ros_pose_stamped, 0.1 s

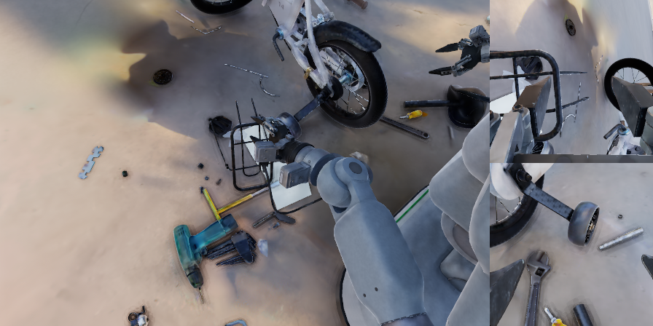R 288 -451 218, 73 31 -61, 38 -92 -2, 101. L 440 166 271, 91 -1 -42, 38 -37 85, 55. Camera 109 472 956, 35 -29 -89, -65 -76 0
right_pose: {position: {x: 0.2877, y: -0.4514, z: 0.2176}, orientation: {x: -0.881, y: -0.170, z: -0.431, w: 0.093}}
right_gripper: {position: 0.1014}
left_pose: {position: {x: 0.4403, y: 0.1657, z: 0.2708}, orientation: {x: 0.698, y: 0.470, z: 0.444, w: 0.308}}
left_gripper: {position: 0.0546}

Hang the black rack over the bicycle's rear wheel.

left_pose: {position: {x: 0.4344, y: 0.1625, z: 0.2525}, orientation: {x: 0.690, y: 0.485, z: 0.449, w: 0.296}}
left_gripper: {position: 0.0740}
